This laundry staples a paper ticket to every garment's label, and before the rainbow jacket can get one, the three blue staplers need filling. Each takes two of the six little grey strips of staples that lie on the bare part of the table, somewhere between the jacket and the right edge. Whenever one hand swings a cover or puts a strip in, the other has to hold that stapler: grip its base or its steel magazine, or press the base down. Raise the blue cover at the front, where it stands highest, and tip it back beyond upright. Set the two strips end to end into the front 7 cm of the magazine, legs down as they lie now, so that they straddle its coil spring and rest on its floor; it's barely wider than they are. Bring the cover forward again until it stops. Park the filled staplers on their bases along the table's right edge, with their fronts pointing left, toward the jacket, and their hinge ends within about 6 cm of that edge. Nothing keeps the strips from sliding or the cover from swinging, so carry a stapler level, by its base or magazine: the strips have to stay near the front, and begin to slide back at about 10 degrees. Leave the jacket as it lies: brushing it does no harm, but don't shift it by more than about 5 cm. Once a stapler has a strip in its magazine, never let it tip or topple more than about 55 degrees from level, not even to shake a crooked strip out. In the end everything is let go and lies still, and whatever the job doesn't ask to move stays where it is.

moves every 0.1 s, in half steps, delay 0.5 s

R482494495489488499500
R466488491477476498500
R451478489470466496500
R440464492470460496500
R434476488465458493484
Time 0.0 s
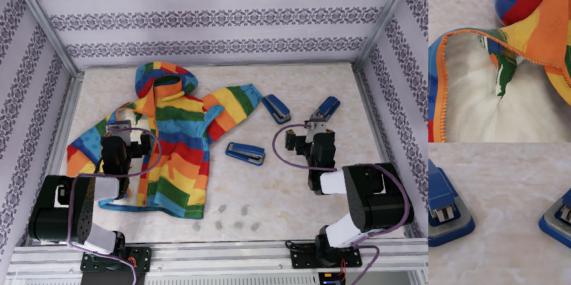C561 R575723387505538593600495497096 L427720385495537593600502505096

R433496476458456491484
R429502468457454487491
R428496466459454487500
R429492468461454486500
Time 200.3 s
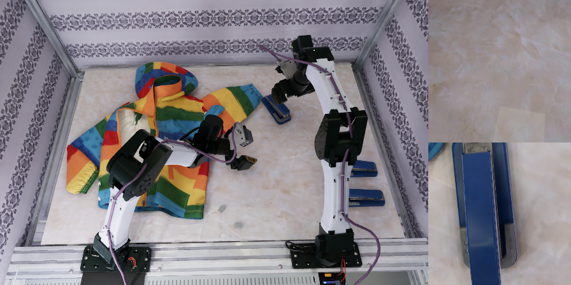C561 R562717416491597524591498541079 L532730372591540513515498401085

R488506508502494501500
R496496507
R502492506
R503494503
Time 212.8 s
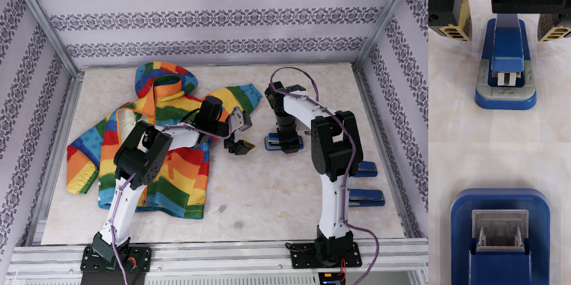C561 R564738385528596500504499400076 L532729384592539503504498400085

R501512498
R501512498
R501512498
R501512498
R501512498
R501512496
R501510496
R501508498
R500506500
R499506498
R499506498
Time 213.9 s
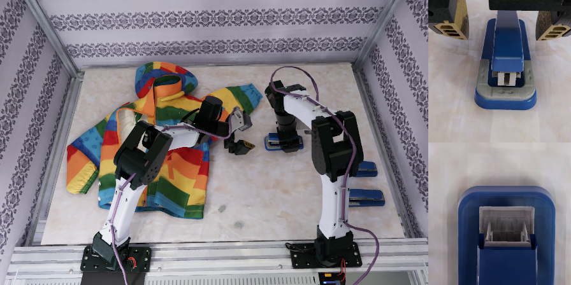C561 R564738385527596500504499400076 L532729384592539503504498400085

R500504500
hold
hold
hold
hold
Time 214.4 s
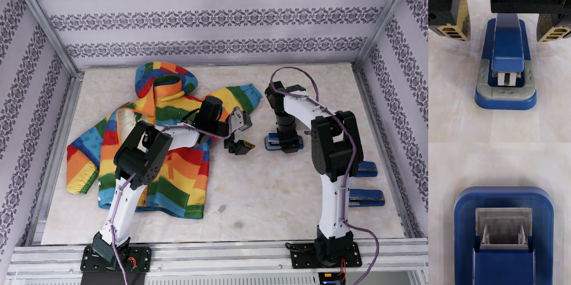C561 R564739385528596500504499400076 L532729384592539503504498400085

hold
R493484498500500515500 L519516501
R484468494498500530500 L540532503
R476464494499500542490 L562548505
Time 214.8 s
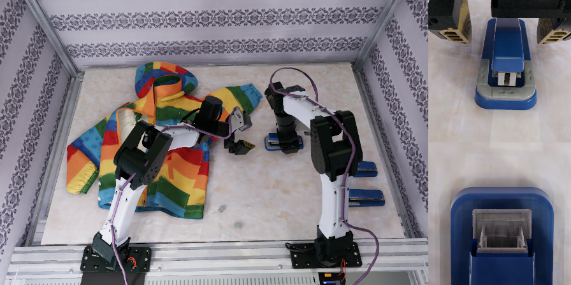C561 R564739385528596499504498400076 L532729384592539503504498400085

R474458497501500548490 L573568506
R479454498505500538494 L547564503495496504500
R473452499507498540500 L537554506495494504500
R468454499506498544500 L536538510496494501500
R466456499506498550500 L538534516
R467454501507498554500 L532544510
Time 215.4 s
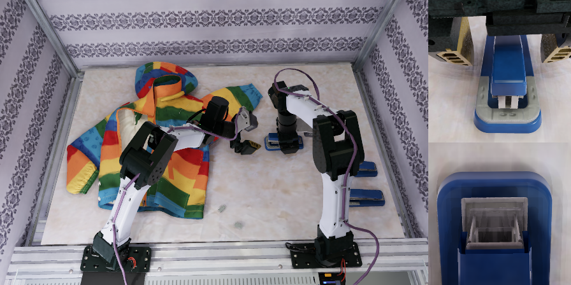C561 R562740384513599495503494400067 L541731384593538503503501400085

R466452504510498555500 L518546503495498504500
R460450505510498557500 L505540503495498504500
R458454506513496544500 L501530504
R460458505513496530500 L499526504
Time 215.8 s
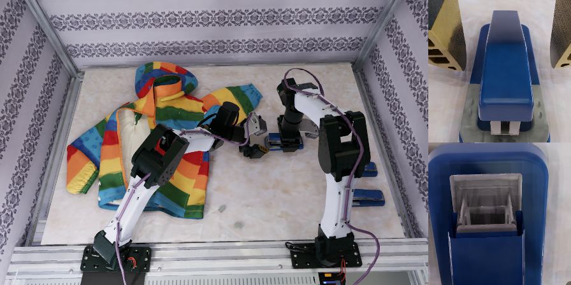C561 R559738383495600493503493400066 L547735385592538504504500400085

R462460505514496519500 L499524504
R467462507514498513500 L499524504
R467464507513498509500 L499524504
R464464506512498507500 L499518502
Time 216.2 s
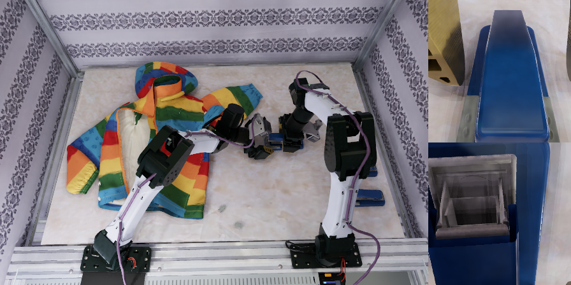C561 R557737383472596492502492400066 L550738384592539504504500400085

R470464504512500507500 L499510502
R478464504510500507500 L496510499
R485462504510502507474 L496510499498498501460
R485462506510502507474 L496510499499500502460
